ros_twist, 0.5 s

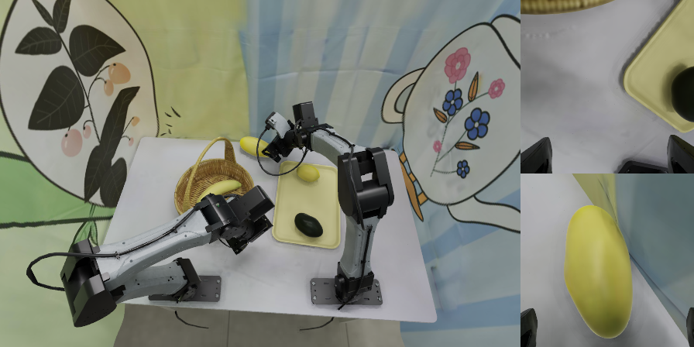R 469 -17 92, 39 58 -72, 84 -54 2, 95. L 128 38 130, 18 -29 -94, 55 -76 34, 72. Camera -127 34 877, 51 -1 -86, 2 -100 2

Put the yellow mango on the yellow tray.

right_twist: {linear: {x: 0.002, y: 0.003, z: -0.004}, angular: {x: 0.00, y: -0.01, z: 0.00}}
right_gripper: {position: 0.096}
left_twist: {linear: {x: 0.000, y: 0.000, z: 0.000}, angular: {x: 0.00, y: 0.00, z: 0.00}}
left_gripper: {position: 0.072}
